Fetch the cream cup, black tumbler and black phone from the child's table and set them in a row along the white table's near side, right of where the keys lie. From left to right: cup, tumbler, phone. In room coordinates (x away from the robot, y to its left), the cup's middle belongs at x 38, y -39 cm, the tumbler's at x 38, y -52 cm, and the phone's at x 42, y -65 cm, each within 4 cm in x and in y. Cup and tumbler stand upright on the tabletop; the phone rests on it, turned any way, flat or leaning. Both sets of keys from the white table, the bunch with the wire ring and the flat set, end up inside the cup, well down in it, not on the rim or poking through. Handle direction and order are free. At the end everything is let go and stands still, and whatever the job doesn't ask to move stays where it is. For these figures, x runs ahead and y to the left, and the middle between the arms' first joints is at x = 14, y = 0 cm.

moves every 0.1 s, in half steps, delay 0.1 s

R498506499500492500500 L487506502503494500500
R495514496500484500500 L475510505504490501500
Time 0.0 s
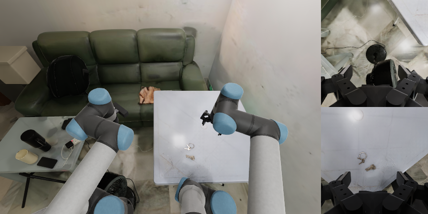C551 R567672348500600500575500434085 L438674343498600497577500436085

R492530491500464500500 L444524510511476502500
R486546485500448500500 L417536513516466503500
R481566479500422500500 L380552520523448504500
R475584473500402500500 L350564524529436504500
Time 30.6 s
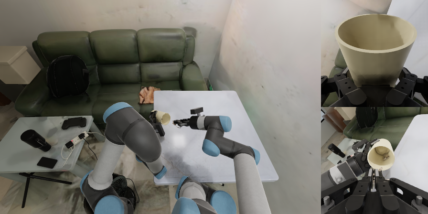C551 R520686371428557540569548555004 L495711399529529591533586462080

R458536543
R446548551
R438554557
R435556557
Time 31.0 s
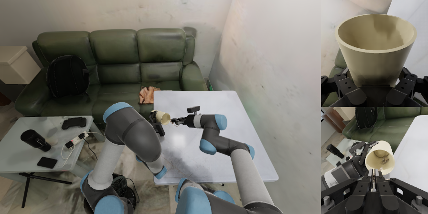C551 R516689376428557540569548555004 L495711399529529591533586462080

R433556559
R439552553
R444548549
R452540540
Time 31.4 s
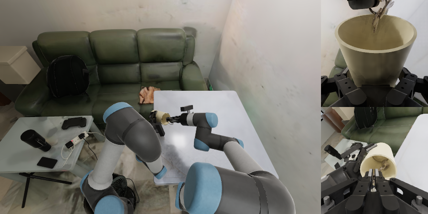C551 R508696383428557540569548555004 L495711399529529591533586462080

R460534534
R472524523
R481516516
R491510508500500500514
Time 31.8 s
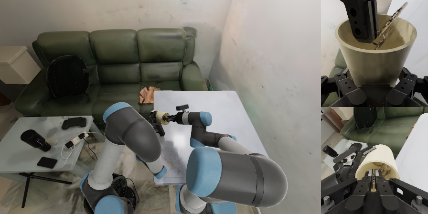C551 R504699386428557540569548555004 L495711399529529591533586462080

R495508503500500500505
R496506502500500500505
R497506500500500500505
R497504500
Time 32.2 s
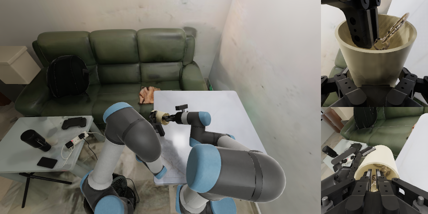C551 R504699387428557541569548555013 L495711399529529591533586462080

hold
hold
hold
hold
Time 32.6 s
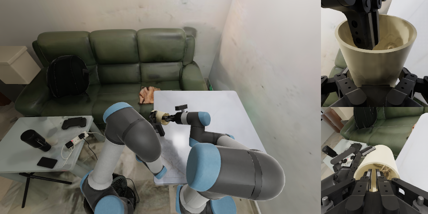C551 R503700387428557540569548555009 L495711399529529591533586462080

hold
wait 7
R509492492
R517486483
R539470465
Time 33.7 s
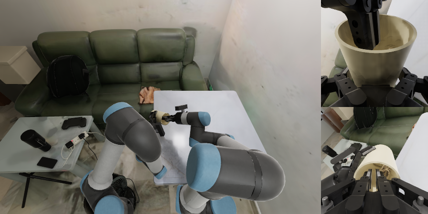C551 R504699386428557540569548555009 L495711399529529591533586462080

R554456449
R572436432494504498500
R582420420490508496500
R582394415471524491510 L514500496493504496490
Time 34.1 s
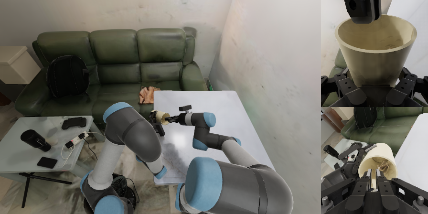C551 R511693380429558540569548554009 L495711399529529591533586462080

R578370409455538488510 L529498491487508494490
R575346407441558483520 L560498480473518485490
R575326404432574478520 L586496471462526480490
R577310402433590477524 L609494462453532475490
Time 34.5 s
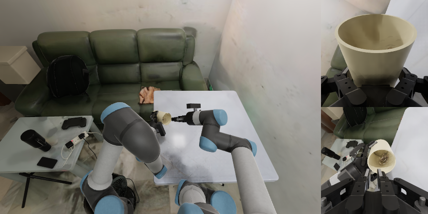C551 R522675369442571539581552525022 L501711398536536586534581452080

R576302399437600475520 L624492457445536471490
R576296399447610476524 L633490453441538470490
R576294399456616475520 L637488452440538469490
R578292401469622478524 L638488450440538469490
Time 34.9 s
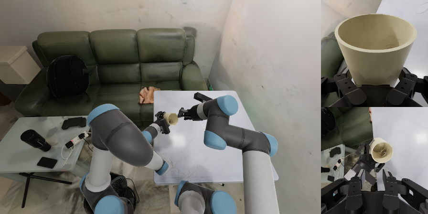C551 R531652357468586539587544476042 L516711393554549569533563430080

R578292401479626479520 L638486450438538468490
R579290402494628482540 L642486446440540469490
R578290404506630484537 L644486440438544470490
R577294408519626487531 L653488426438548470490
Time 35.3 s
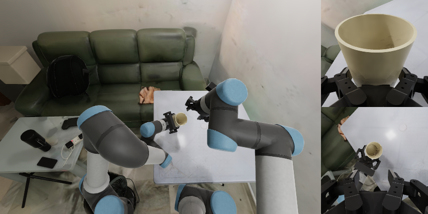C551 R539631347494591542569534436059 L531710387568555548528542413080

R574298411528624489527 L660492416440552472490
R566320420532610493518 L668500397442560476490
R559340429535596496500 L674506381445564479490
R546376447531574498500 L674514362453570484490
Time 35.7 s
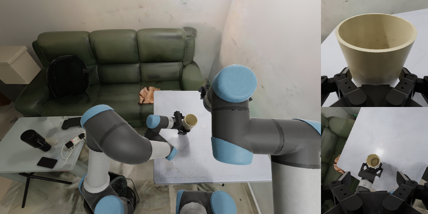C551 R548606336523585548529541414085 L553710375583554513507514401080

R534406461525556498500 L672520347461574487490
R521438476517536499500 L662526334472576492490
R512462486511520499500 L654532324483576496490
R507480495506510500500 L647536318489576498490
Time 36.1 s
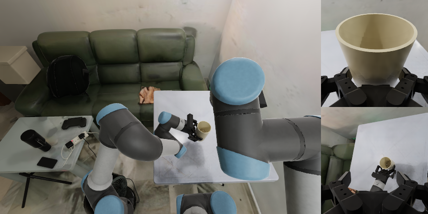C551 R552597332532580550514548413085 L571712359584551484480502402080

R503490500 L642540314496576499490
R502494501 L636544318497574500490
R500496503 L629548323498572499490
L604562358500558500490
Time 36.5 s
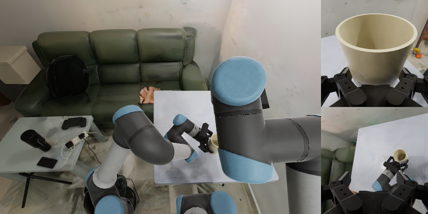C551 R552596331533580550512549414085 L588717338575550458451500413080

L579578391500544500490
L550578430500528500490
L529574457500518500490
L515560476499510502490
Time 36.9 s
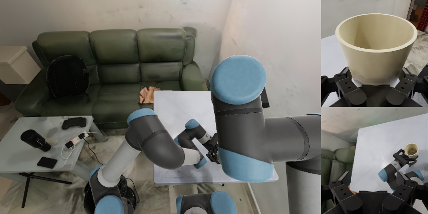C551 R552596332533580550512549414085 L597726325567550445437500423080

L509548487
L505532491
L504520493
L502510494498502499514
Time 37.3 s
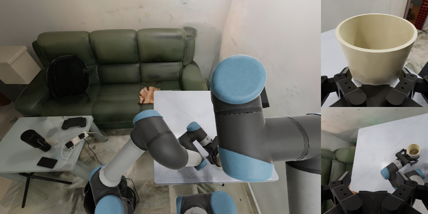C551 R552596332533580550512549414085 L597730324566550444436499424080

L502506494498500499505
L504502495498500499505
L503502497500500500505
L503500497
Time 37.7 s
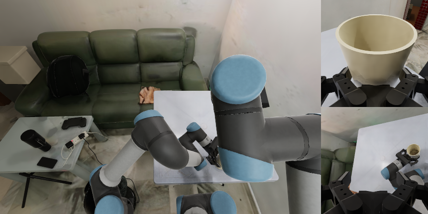C551 R552596332533580550512549414085 L597731324566550444436499424085

hold
hold
hold
hold
hold
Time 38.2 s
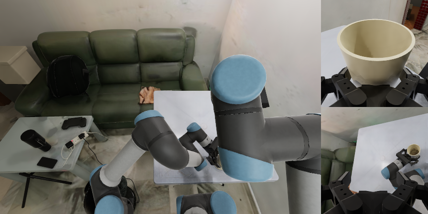C551 R552596332533580550512549414085 L598731324566550444435499424085

hold
hold
hold
hold
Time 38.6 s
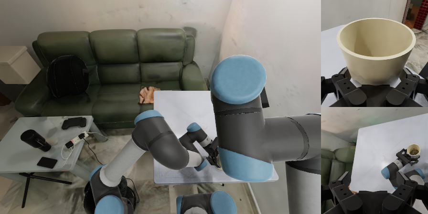C551 R552596332533580550512549414085 L597731324566550444435499424085

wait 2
L489496509
L479494519
L453490539
L432488557
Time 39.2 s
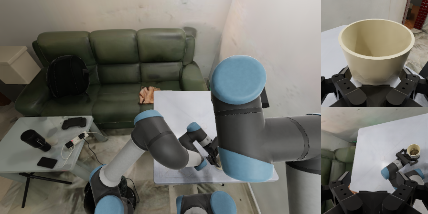C551 R552596332533580550512549414085 L596731325566550444435500424085

L411482576
L396476590500496500500
L384458613500484503500
L373442631500472503500
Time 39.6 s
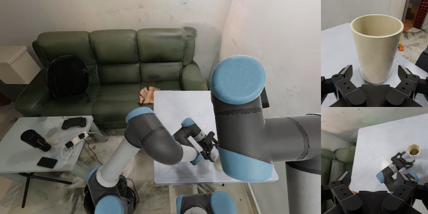C551 R552596332533580550512549414085 L584727336567551445437500422085

L368422650500456506500
L363408665502444507500
L349404663502434510500
L334406658502428510500
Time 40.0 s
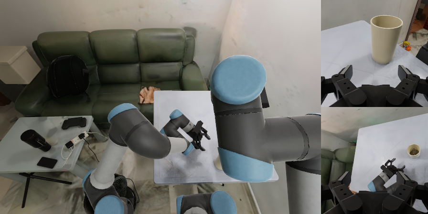C551 R552596332533580550512549414085 L571718353574552458451499413085

L310418637501424511500
L290432620499422510500
L273446597496420510500
L262458580496420510500
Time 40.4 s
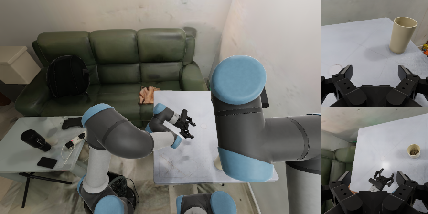C551 R552596332533580550512549414085 L548708369581556483480498402085

L255468563495420512500
L249476552494422510500
L246484540494424510500
L244488533494424510500
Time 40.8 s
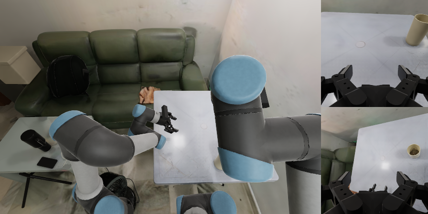C551 R552596332533580550512549414085 L519704378580560508513496401085

L242494526494426510500
L242496520494426510500
L242500515492426509500
L241502512492426509500
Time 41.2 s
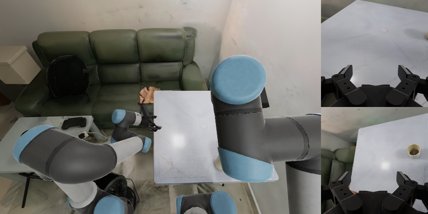C551 R552596332533580550512549414085 L485703382570564533546495411085

L240506508493426508500
L239508505492428509500
L241514501492426509500
L240520498491426508500
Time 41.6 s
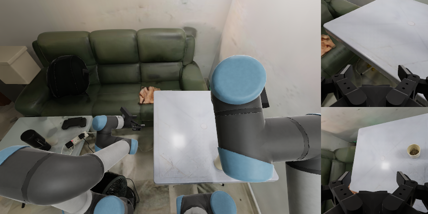C551 R552596332533580550512549414085 L457703383557567548568495427085

L241528493491426508500
L243534492490426505500
L244544488490426505500
L245550483489424504500
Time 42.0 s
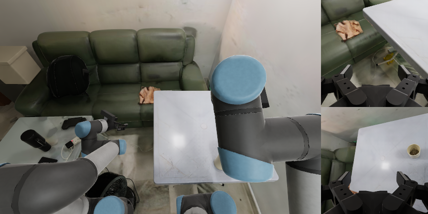C551 R552596332533580550512549414085 L427706383538570561587496451085

L246562479489424504500
L249568476489424504500
L251578473490424502500
L254584470489424501500
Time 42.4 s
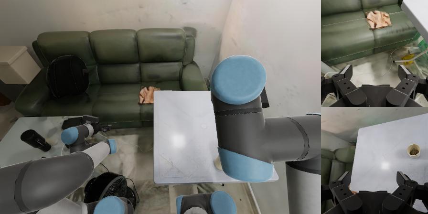C551 R552596332533580550512549414085 L393714380514574566599496484085

L258592465490424499500
L262600461489424498500
L266608456489424498500
L268616453489424498500
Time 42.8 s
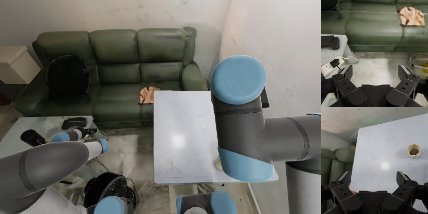C551 R552596332533580550512549414085 L368723377496576565599495512085

L275624448490424496500
L279632447490426496500
L286640442491426495500
L289644439490426494500
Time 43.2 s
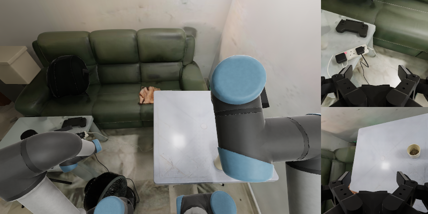C551 R552596332533580550512549414085 L338739371476579556589495545085

L293650437490426494500
L295652434490428494500
L298654434491428492500
L298656434491428492500
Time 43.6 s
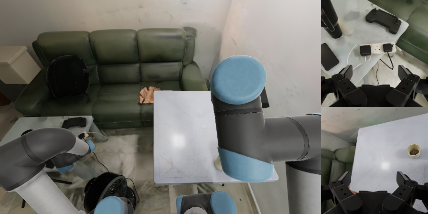C551 R552596332533580550512549414085 L316754365464582545574496567085

L299656432491428492500
L299658432491428492500
L307654433490430494500
L312650433490430494500
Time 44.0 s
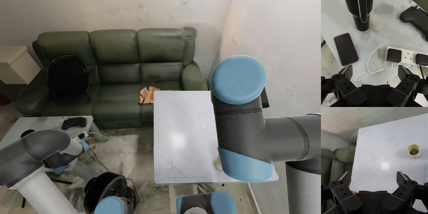C551 R552596332533580550512549414085 L289774357454584528548497588085

L334636438491438495500
L354620445492446493500
L388596456494458495500
L415576464495468496500
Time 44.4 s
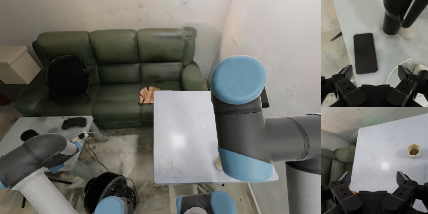C551 R552596332533580550512549414085 L272786351451586516528499596085

L446554474497478497500
L469536481497486497500
L485524487498492499500
L495518490
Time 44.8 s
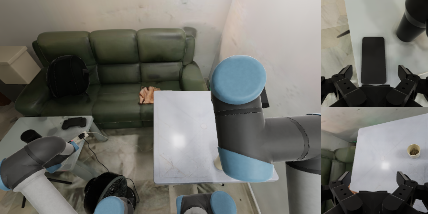C551 R552596332533580550512549414085 L265791349451586511520499598085

L499514492
L501514493
L501512493
L501508496
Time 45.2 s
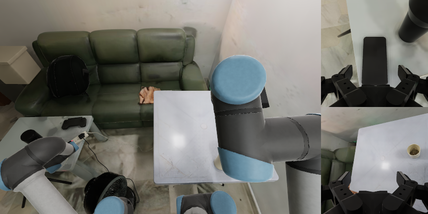C551 R552596332533580550512549414085 L265792348451586510519500598085

L500504497
hold
hold
hold
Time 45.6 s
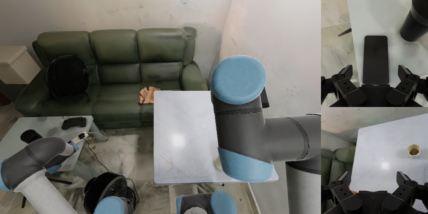C551 R552596332533580550512549414085 L265793348451587510519500598085

hold
L495508503
L490518505
L478540507
L468560509
L458576512
L453586512
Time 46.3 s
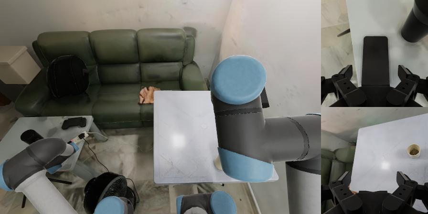C551 R552596332533580550512549414085 L262798349451586510519500598085

L455584512
L458580509
L467566508
L474552506
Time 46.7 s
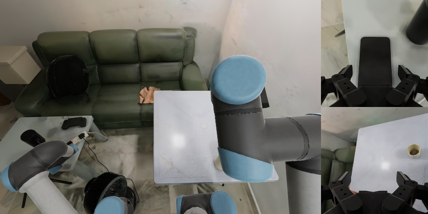C551 R552596332533580550512549414085 L257808350451586510519500598085

L483536504
L490522502
L496514502
L500508500
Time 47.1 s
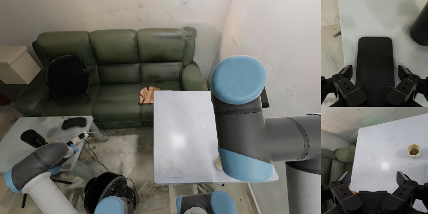C551 R552596332533580550512549414085 L255812351451586510519500598085

L500504500498502499460
L500502500498502499460
L501500498500500500460
L500498500500500500460
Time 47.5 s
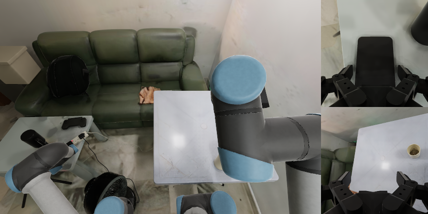C551 R552596332533580550512549414085 L254812351451587510520500598071

L503498500500500500460
L503498500500500500460
L503498500500500500460
hold
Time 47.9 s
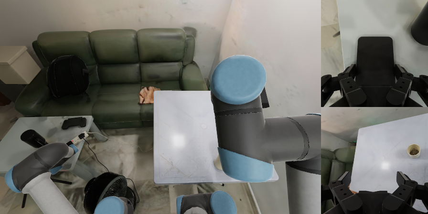C551 R552596332533580550512549414085 L255812351451587510520500598071

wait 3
L500486500
L500472500
L504442501
L507412504
L533390507
L557376510
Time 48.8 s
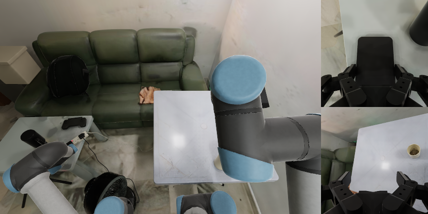C551 R552596332533580550512549414085 L256807350452587509520500598071

L599378514
L630384517
L655394520
L666400522
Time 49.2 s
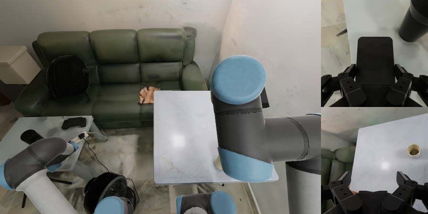C551 R552596332533580550512549414085 L270792351452587509520500598071

L657410520
L645420519
L615434517
L589446513
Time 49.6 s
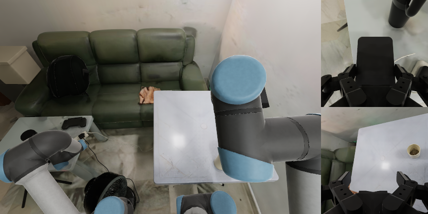C551 R552596332533580550512549414085 L287785353452587509520501598071

L556462511
L532472509
L516480509
L508484507
